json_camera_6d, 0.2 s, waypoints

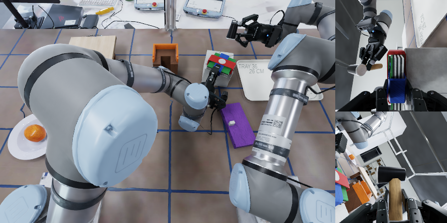R 286 -356 754, -97 0 -26, 15 -82 -55, 25. L 221 -186 783, 48 -77 43, 1 50 87, 31. Camera 725, -1 -49 -87
{"right": {"position": [0.286, -0.356, 0.754], "rotation": [0.211, 0.568, -0.796, 0.151, -0.823, -0.547], "gripper": 0.025}, "left": {"position": [0.221, -0.186, 0.783], "rotation": [0.880, 0.408, -0.243, 0.009, 0.497, 0.867], "gripper": 0.031}}

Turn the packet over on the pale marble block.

{"right": {"position": [0.286, -0.356, 0.754], "rotation": [0.211, 0.568, -0.796, 0.151, -0.823, -0.547], "gripper": 0.000}, "left": {"position": [0.221, -0.190, 0.777], "rotation": [0.880, 0.403, -0.253, 0.019, 0.502, 0.865], "gripper": 0.000}}
